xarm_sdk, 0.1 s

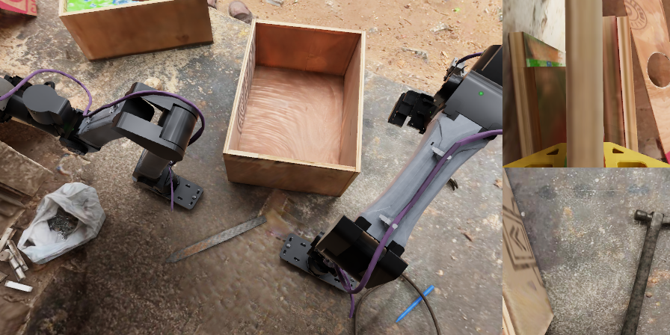R 281 -280 313, 47 -2 -88, -1 -100 2, 93. L -60 573 338, -10 93 36, 98 3 21, 12. Camera -166 -124 866, 35 18 -92, 46 -89 0
right.set_servo_cartesian([281.4, -280.4, 312.6, 178.7, -28.1, 0.0])
right.set_gripper_position(850)
left.set_servo_cartesian([-59.9, 573.3, 337.9, 30.7, -65.2, -116.7])
left.set_gripper_position(110)

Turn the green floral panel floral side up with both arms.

right.set_servo_cartesian([281.3, -280.4, 312.6, 178.7, -28.1, 0.0])
left.set_servo_cartesian([-58.2, 569.6, 346.7, 27.5, -63.0, -114.4])
left.set_gripper_position(58)
